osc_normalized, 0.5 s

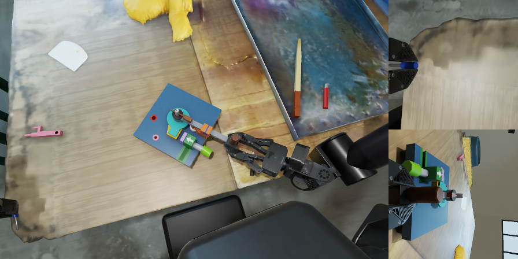R 305 -106 91, 65 71 -26, 74 -67 3, 26. L 263 501 126, -13 -1 -99, 7 -100 0, 11. Camera 170 38 709, 31 -8 -95, -25 -97 0

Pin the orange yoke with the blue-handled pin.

[0.022, 0.023, 0.002, 0.000, 0.000, 0.000, 1.00, 0.000, 0.000, 0.000, 0.000, 0.000, 0.000, 1.00]
